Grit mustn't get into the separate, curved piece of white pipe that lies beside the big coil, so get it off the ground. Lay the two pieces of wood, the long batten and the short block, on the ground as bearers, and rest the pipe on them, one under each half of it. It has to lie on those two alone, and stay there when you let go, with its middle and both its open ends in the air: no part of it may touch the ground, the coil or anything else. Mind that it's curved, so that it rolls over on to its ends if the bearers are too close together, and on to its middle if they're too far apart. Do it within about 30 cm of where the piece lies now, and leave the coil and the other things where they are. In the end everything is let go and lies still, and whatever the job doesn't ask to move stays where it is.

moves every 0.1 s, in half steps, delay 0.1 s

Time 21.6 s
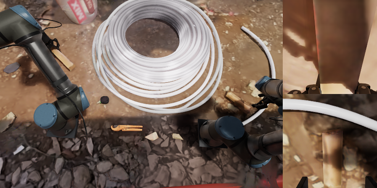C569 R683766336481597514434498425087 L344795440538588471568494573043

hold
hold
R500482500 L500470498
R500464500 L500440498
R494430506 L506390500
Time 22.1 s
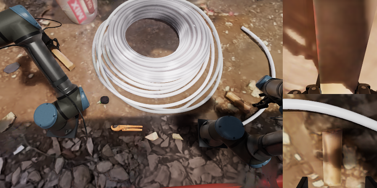C569 R683764336480597514434498425087 L344793440538588471568494573043

R488414509 L514366499
R473402523502500500500 L530348501
R460408534 L544352498
R442418551504502502500 L554372497
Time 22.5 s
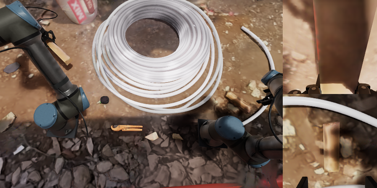C569 R680749338480597514434498425087 L347770439538588471568495573043

R435428557 L556390495500502502490
R427442562504502504500 L560410495
R423450566 L564418495
R419458566504502504500 L590420492
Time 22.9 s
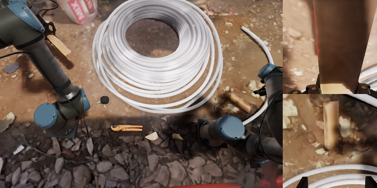C569 R668736349479596516433499425087 L357750438537588471569495572043

R417458566 L614416490
R415458560504502504500 L637428485
R413458558 L644444487500500502490
R411458554504502504500 L651468485
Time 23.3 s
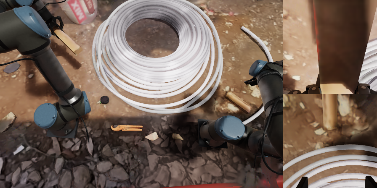C569 R653729360478596519433499426087 L377737437537588471569495572043

R409458555 L654478486
R408458551504502504500 L655488484500502502490
R406458549 L655488484
R406458543504502504500 L655490484
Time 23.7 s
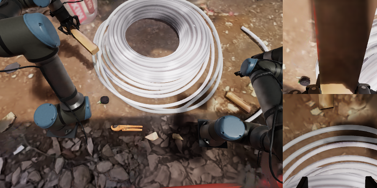C569 R637721370476595521432499427087 L405733434535589470570496572043

R404456543 L655488484
R404458541504504502500 L655488484500500502490
R404456543504502502500 L655488484
R404458541504502504500 L655488484
